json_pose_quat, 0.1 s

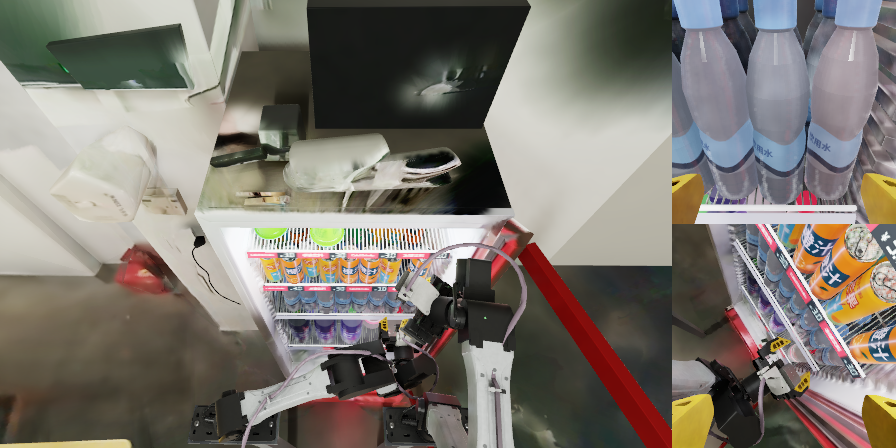R 205 -184 698, 44 38 -81, 83 -53 19, 76. L 295 -204 357, 99 0 -13, 0 -100 1, 80. Camera -99 -22 1448, 57 1 -82, 1 -100 -1
{"right": {"position": [0.205, -0.184, 0.698], "rotation": [0.057, -0.821, -0.483, -0.299], "gripper": 0.076}, "left": {"position": [0.295, -0.204, 0.357], "rotation": [0.003, 0.752, 0.003, 0.659], "gripper": 0.080}}

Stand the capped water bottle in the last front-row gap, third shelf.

{"left": {"position": [0.295, -0.201, 0.354], "rotation": [-0.003, 0.754, 0.001, 0.657]}}
